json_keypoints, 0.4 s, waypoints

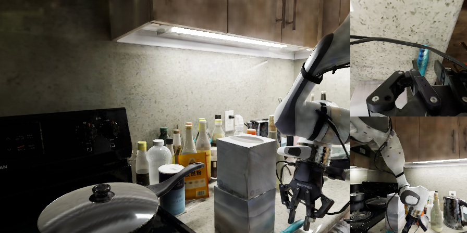R 418 -109 19, -2 37 -93, -100 -1 2, 36. Camera 140 489 396, 81 -57 -13, -58 -82 -3
{"arm": {"points": [420.4, -154.1, 129.8, 445.8, -108.8, 18.0, 389.3, -109.6, 19.1]}}

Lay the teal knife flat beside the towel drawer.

{"arm": {"points": [420.7, -151.8, 126.9, 447.4, -108.3, 14.7, 391.0, -109.2, 15.1]}}
